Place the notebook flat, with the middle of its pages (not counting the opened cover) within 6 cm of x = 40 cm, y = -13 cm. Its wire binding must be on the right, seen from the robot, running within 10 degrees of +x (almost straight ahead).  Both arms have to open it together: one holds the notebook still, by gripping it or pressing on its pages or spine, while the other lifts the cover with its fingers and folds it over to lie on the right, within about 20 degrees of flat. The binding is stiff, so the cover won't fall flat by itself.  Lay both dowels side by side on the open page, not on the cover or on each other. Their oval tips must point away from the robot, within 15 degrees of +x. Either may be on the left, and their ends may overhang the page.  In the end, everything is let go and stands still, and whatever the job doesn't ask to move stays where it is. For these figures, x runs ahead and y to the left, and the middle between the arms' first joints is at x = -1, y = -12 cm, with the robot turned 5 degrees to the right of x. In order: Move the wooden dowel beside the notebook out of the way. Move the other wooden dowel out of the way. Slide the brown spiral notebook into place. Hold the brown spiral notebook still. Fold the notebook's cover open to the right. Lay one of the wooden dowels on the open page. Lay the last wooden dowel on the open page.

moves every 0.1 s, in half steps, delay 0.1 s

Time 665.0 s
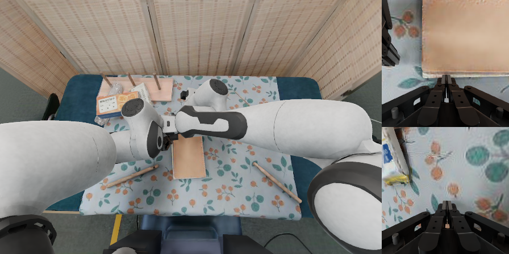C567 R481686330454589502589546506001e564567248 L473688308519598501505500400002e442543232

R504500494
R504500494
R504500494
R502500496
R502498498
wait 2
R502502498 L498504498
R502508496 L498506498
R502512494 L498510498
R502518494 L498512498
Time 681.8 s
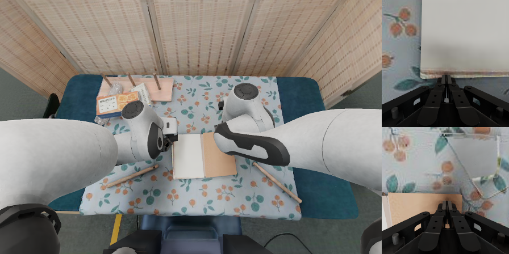C567 R538687317501600499600499505001e566549232 L473691308520598501505500400002e441545234

R500430502 L490470500
R502408498 L490434500
R522400474500492502514 L476394486500496504514
R542400452500482504500 L464360470498492506500
R570424422500470504511 L430364436498484512513
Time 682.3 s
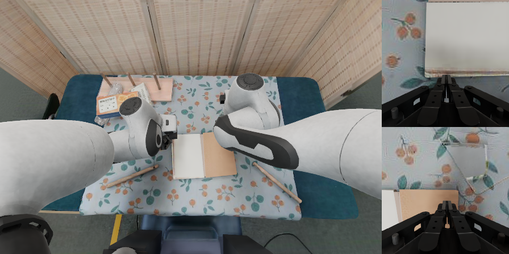C567 R539674317501600500600499506008e565543225 L473685309521598501505500400009e441542229

R590446400498464502500 L402384402496478518500
R600462388498460502505 L380412372496474522511
R598470384500458502507 L372430358496472522511
R594470388502458502514 L372438356496472520521
R592466392504456500508 L374438358496470520511
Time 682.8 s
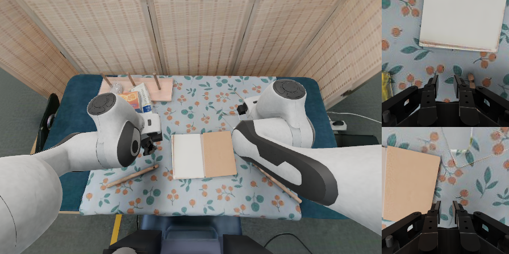C567 R555665300500600498596501528021e561534206 L457668297513599501517499401027e437532206

R592464396506456500514 L382438366496472520519
R594462398506458500508 L390440374498472520509
R594462400506458502514 L406448390500476516515
R592462400504458502508 L420456402500478514507
R582464406504460504513 L446470426500484512506
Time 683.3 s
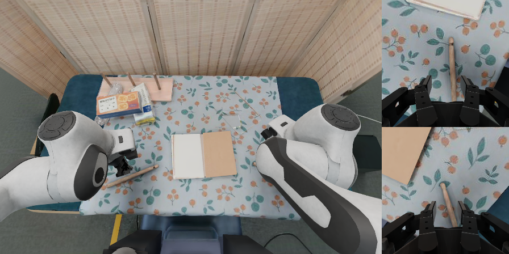C567 R576660278502600498584500554043e551530185 L436657277504600500532498405053e436530180

R570466414504462504506 L466484448500490510500
R554470428504466504509 L482492466500494508500
R542474440504470504500 L488498474498494506500
R522480466504478504500 L490500478498494506500
R508486484504486504500 L490500478498496506500
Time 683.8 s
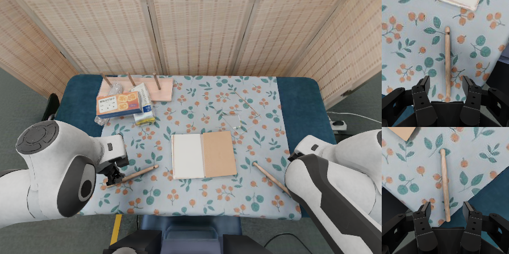C567 R588656264502600498574500567052e547531173 L433655273502600500535499406053e437531172

R498490498504490504500 L492500480
R494494506502492504500 L496498486
R494494508502492504500 L500496490
R494494508502492504500 L502496496
R496494506502494504500 L504498500
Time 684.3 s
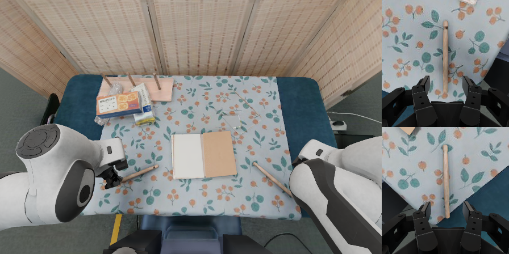C567 R589655262502600499571500570052e546531171 L432656270500600499537500407053e437532170

R496496506
R498496506
R498496506
R498496506
R498496504
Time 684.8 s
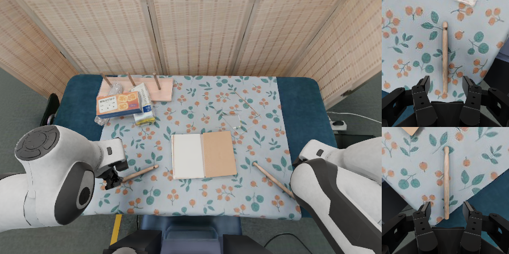C567 R589655262500600500570500572052e546531170 L432655270500600500536500407053e436532168

hold
hold
hold
hold
hold
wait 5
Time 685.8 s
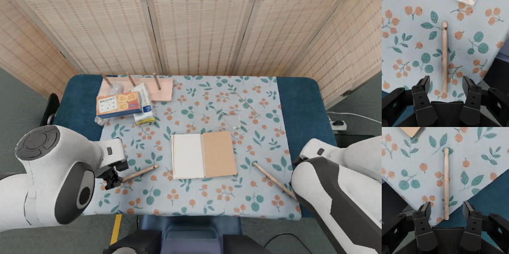C567 R589654263500600500570500572052e546531170 L432655270500600500536500407053e436532169

L500498504
L500498504
L500498504
hold
hold
hold
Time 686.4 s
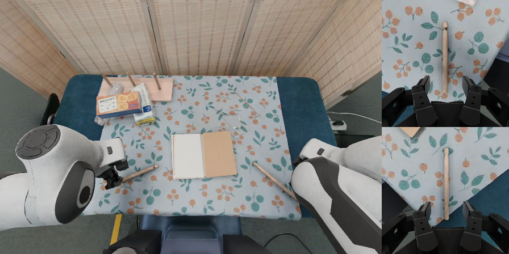C567 R589654263500600500570500572052e547531171 L432655271500600500536500407053e436531171

hold
R500524500 L500520500
R502544500 L500542502
R502578502 L500574500
R502608504 L500602498
R502626506 L500618494
R502634506 L500624492
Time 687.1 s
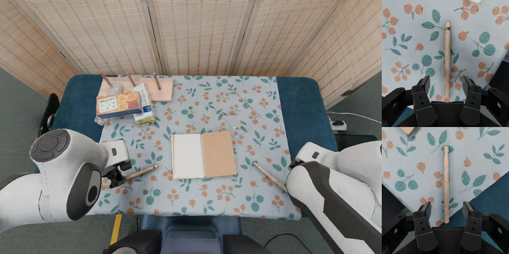C567 R589662262500600501570499571052e550530175 L432664272500600501536501407053e436530179

R502622508 L502610494
R504608508498498500500 L502594494
R506588508 L500572496
R508572508 L500556498
R508558508 L498542502
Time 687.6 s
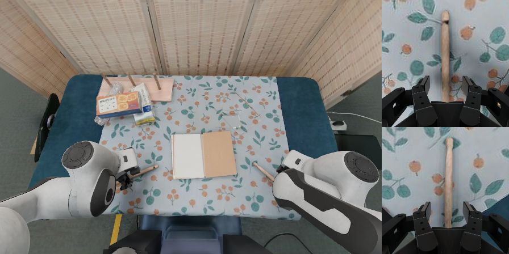C567 R588681262499600500569501573052e561531194 L433684270500600499536499407053e434531202

R508552510 L498536504
R508542512 L498528506
R508538512 L498524506
R510534512 L498520504
R510532512 L498516504
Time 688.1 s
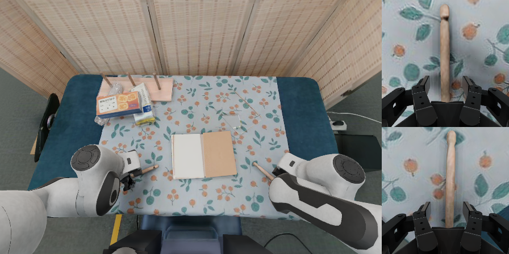C567 R588687262499600499568501573052e566532200 L433689270500600499536499407053e433533210

R510530512 L496514504
R508530512 L496514504
R506526512 L496510504
R506522510 L496506504
R506518510 L496502504
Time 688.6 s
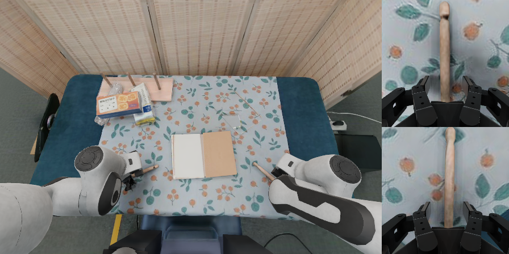C567 R589690262499600499569501573052e568533203 L433692270500600499536499407053e433534214

R506516510 L496500504
R506514512 L494498504
R506514512 L496498502
R504514508
R502512506
